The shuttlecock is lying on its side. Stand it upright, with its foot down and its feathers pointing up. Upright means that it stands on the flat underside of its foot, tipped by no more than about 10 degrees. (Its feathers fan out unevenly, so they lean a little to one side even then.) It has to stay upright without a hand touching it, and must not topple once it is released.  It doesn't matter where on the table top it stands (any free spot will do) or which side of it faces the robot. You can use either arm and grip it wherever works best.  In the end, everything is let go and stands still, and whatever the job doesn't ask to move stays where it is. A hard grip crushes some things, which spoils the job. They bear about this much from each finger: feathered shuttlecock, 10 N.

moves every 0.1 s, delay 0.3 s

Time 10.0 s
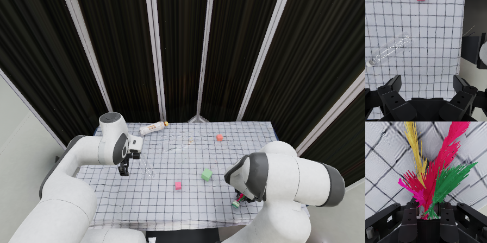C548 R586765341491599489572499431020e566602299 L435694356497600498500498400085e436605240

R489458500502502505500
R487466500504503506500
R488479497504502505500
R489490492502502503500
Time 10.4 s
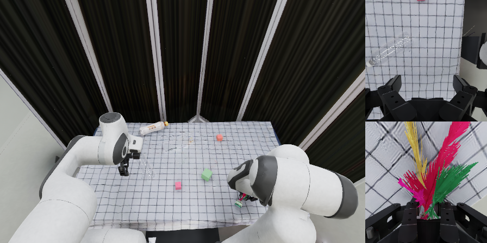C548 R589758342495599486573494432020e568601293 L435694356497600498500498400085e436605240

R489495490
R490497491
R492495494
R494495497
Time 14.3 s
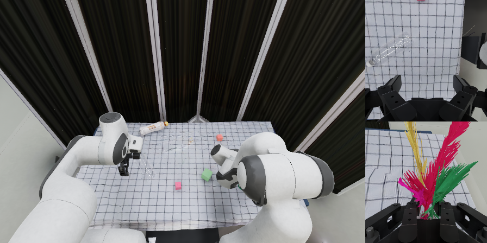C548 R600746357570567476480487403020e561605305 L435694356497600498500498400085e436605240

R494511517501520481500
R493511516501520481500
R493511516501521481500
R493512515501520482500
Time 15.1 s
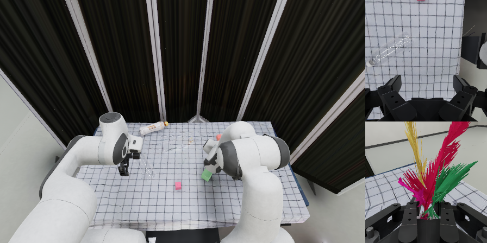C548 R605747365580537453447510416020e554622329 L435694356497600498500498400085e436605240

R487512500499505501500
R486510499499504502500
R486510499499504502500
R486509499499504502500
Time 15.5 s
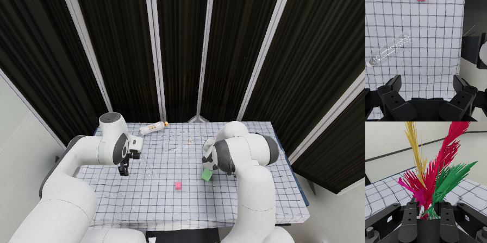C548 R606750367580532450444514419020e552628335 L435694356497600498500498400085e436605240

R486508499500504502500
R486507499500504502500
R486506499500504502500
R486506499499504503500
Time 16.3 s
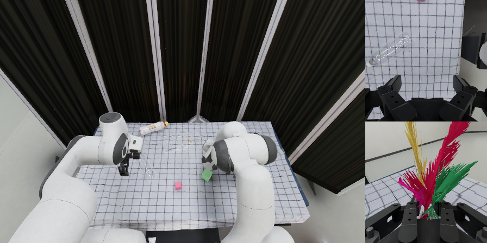C548 R604752367579533448442514420020e552630336 L435694356497600498500498400085e436605240

hold
hold
hold
hold
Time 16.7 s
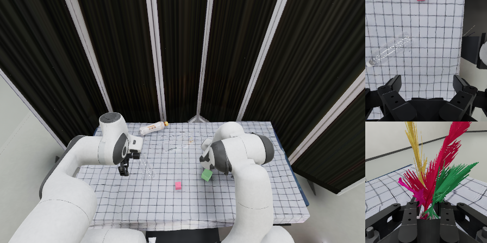C548 R602752367578533447441514421020e550630337 L435694356497600498500498400085e436605240

hold
R500501499500500501540
R500501499500500501540
R500501499500500501540
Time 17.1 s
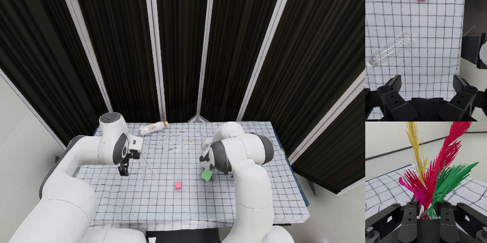C548 R602752367578533447440513421020e550631337 L435694356497600498500498400085e436605240

R501500500501499501540
R501500501501499501539
R501499501501499501526
R501499501501500500513
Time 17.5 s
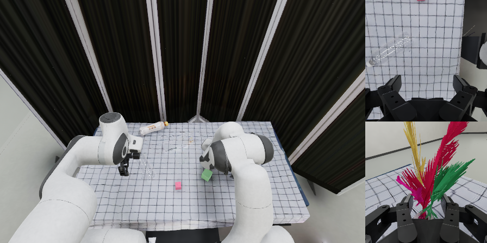C548 R602753367578532446440512421059e550631337 L435694356497600498500498400085e436605240

hold
hold
hold
hold
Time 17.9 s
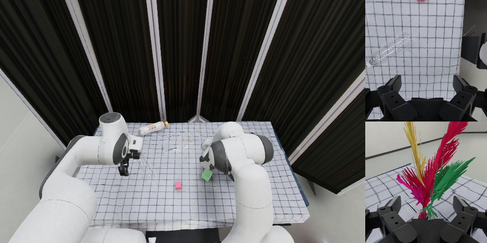C548 R602753367578533446440512421085e550631337 L435694356497600498500498400085e436605240

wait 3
R490494507
R481489514
R468479523
R458470527
R455458526
R456451524
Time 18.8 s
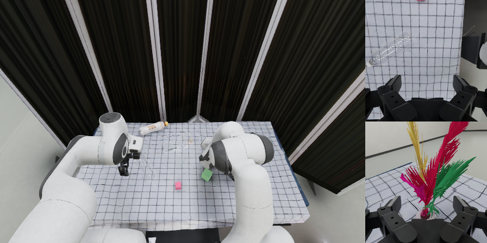C548 R599752370578535448441513421085e549630336 L435694356497600498500498400085e436605240

R465451517497501500500
R474453511497501500500
R484469503497501500500
R491482498497502500500
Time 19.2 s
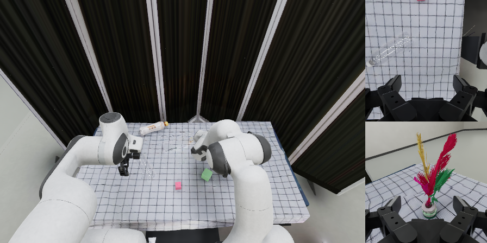C548 R588740379579535449441514420085e547628334 L435694356497600498500498400085e436605240

R494493494497502500500
R495499493496502500500
R495500493496502500500
R495499493496502500500
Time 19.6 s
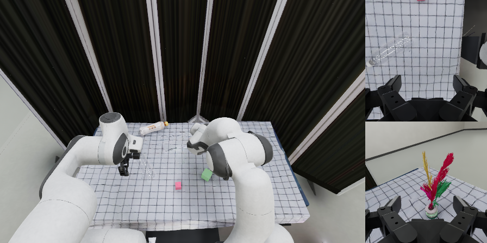C548 R585732381578535449442515420085e546625331 L435694356497600498500498400085e436605240

R496500495497501499500
R496500497
R497501499
R498502500
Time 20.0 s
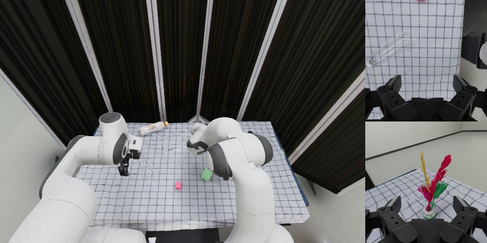C548 R584732380577534447440512421085e546625331 L435694356497600498500498400085e436605240

R500502501
R502501502
R502500502
R502499502
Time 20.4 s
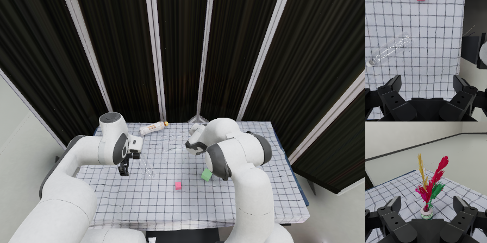C548 R583732379578533447441512420085e545625331 L435694356497600498500498400085e436605240

R501499502
hold
hold
hold
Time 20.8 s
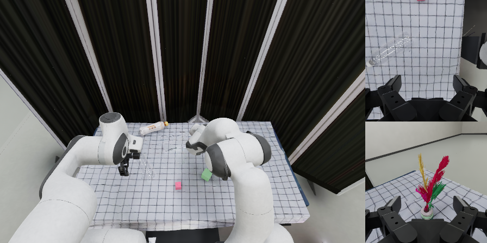C548 R584732379578533447440512421085e545626332 L435694356497600498500498400085e436605240

hold
hold
hold
hold
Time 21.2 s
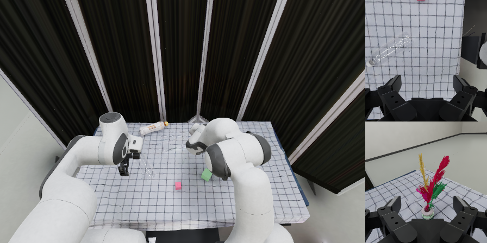C548 R584732380578533447441512421085e545626332 L435694356497600498500498400085e436605240

hold
hold
hold
hold
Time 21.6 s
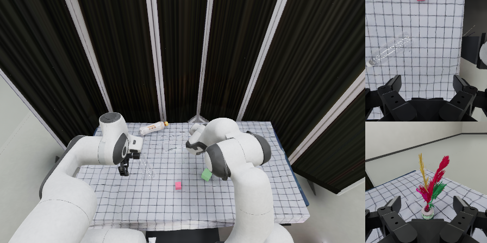C548 R584732380578533447441512421085e545626332 L435694356497600498500498400085e436605240

hold
hold
hold
hold
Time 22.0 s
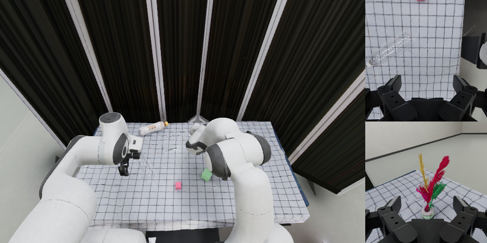C548 R584732379578533447441512421085e545626332 L435694356497600498500498400085e436605240

done
